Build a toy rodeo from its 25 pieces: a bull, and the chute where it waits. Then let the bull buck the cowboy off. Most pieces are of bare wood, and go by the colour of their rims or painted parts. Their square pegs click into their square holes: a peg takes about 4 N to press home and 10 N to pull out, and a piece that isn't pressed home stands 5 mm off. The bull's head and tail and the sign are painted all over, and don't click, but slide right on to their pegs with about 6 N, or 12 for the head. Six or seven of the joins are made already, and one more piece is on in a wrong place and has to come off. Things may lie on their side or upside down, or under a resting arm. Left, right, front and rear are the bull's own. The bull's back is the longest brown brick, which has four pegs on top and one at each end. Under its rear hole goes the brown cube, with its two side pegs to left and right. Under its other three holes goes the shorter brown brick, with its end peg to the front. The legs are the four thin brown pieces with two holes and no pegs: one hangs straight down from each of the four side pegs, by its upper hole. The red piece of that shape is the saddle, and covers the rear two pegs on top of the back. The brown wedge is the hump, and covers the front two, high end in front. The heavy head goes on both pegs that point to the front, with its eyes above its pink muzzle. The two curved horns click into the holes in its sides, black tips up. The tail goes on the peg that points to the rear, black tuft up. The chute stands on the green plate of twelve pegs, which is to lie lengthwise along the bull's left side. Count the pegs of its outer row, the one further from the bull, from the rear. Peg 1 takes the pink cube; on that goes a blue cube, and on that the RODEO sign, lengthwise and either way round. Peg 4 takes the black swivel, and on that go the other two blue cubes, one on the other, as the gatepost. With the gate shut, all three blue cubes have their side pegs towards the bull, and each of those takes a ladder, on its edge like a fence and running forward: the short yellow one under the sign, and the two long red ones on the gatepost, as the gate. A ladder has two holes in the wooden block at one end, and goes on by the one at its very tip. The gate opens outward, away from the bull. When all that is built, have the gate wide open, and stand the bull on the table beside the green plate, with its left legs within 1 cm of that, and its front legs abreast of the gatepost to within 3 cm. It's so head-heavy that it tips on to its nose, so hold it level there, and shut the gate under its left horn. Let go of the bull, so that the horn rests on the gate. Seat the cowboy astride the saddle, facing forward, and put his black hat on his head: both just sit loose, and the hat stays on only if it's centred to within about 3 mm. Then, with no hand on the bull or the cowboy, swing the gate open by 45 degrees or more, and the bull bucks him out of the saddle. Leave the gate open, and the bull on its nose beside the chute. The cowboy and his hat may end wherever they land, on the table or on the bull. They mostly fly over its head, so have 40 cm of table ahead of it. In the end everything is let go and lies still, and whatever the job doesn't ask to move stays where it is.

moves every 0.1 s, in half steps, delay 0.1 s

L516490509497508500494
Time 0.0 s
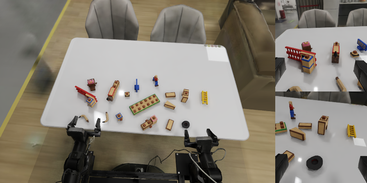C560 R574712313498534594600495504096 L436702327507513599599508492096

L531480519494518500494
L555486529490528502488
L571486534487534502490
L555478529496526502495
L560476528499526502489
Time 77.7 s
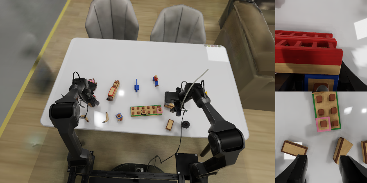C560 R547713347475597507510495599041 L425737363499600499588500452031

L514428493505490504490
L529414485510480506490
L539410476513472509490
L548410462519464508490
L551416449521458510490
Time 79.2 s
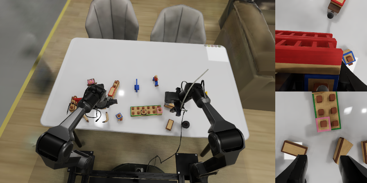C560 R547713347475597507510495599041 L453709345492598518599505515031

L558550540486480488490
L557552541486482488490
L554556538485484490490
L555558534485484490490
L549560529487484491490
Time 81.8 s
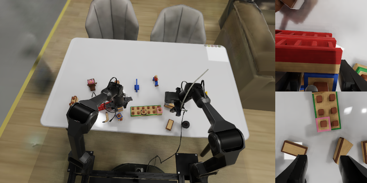C560 R547713347475597507510495599041 L472738355501600499594500535041

hold
R477496512498514496500 L499484502
R454492523497530492500 L499470502500504500500
R431490531498542490500 L499456502
R423490531499548489500 L497446503
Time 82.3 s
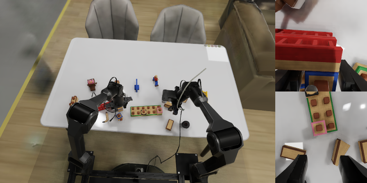C560 R543712350478597509519495598041 L472736355501600498594500535041

R421492530502548491500 L497442503
R420490529507550492500 L495442503503502500500
R417490526510548495500 L487444502506500500500
R414490524513548498500 L480446501506498500500
R443490517511532499500 L482460503
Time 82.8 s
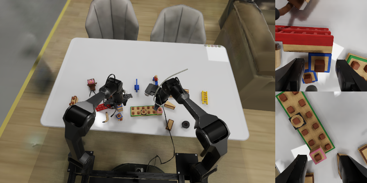C560 R526711354488598515550493586041 L472727355501600499594499534041

R443490514514532502500 L475462505506496500500
R433490516516534503500 L469458508510494498500
R443488517516528503500 L472464508510496498500
R437488512518526507500 L457458500510494498500
R433488511519526508500 L441452494511490499500
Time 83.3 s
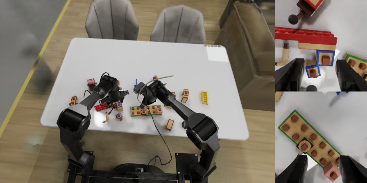C560 R513713354493598521568490572041 L468720356503600504592495538041

R434486515521526510500 L439450495513488498500
R429488512524526512500 L433452489513488498500
R424488509524524515500 L428454483514488499500
R420488510525524517500 L425456477513486500500
R417488505524524518500 L424458472513484500500
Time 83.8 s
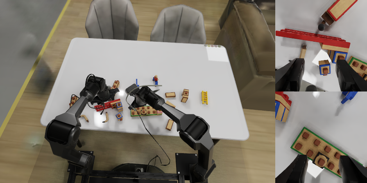C560 R501715353495596528582488556041 L456710354505599514588489547041

R415488504524522521500 L424462469513484500500
R418488501524522521500 L425468465513484500500
R422486502524518521500 L427474459511484502500
R431482504523514520500 L433480455510484503500
R439478506521510518500 L441486458509486502500
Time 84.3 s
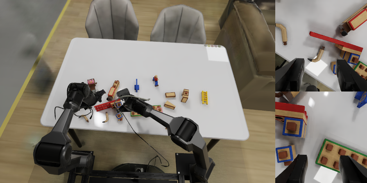C560 R487720349493593536591492540041 L441702345503597523581484557041

R451472508520506517500 L455492469506490502500
R454472508520504517500 L472498487503494503500
R454472508520502517500 L487502500
R454472508518502516500 L493504505
R458472509517500514500 L495506506
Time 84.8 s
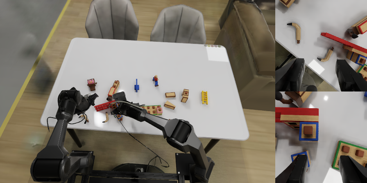C560 R480723347491591540595496532041 L435700339501596527577483561041

R467468514516498512500 L496506507
R472468518518496510500 L496506507
R475470520518494510500 L496504507
R475472523518494510500 L498504506
R475474523516494509500 L498504506
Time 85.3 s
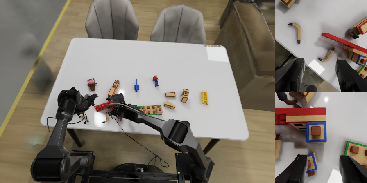C560 R476725347489591541596498529041 L434700339500597526577483561041

R478474523516494509500 L499502504
R480470520516494509500 L499500504
R482462518516494509500
R483460517516492509500
R484462518516492506500
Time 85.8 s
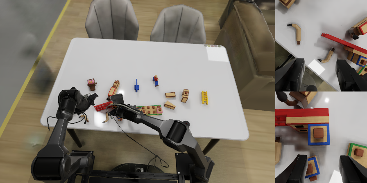C560 R476727347489590541596499528041 L434701340500597526577483561041

R486462517516492506500
R486462517516492506500
R487464512513494506500
R491470508509496505500
R493480505505498504500
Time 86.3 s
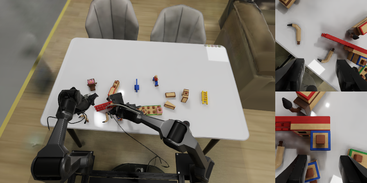C560 R474725349487588546595499531041 L434701340500597526577483561041

R496488502
R496494502
R499498502
hold
hold
